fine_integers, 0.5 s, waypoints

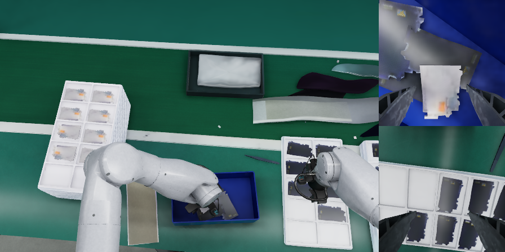R 320 -399 141, 0 0 -100, 100 6 0, 68. L 282 -43 25, 0 -5 -100, -62 79 -4, 67. Camera 74 -14 1277, 37 2 -93, 3 -100 -1
32008,-39945,14098,-21481,-22879,37,6772,28246,-4317,2479,10193,-29540,700,6696

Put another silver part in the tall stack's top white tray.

32020,-39935,14109,-21486,-22876,24,6862,28302,-4372,2326,10204,-29543,712,4230
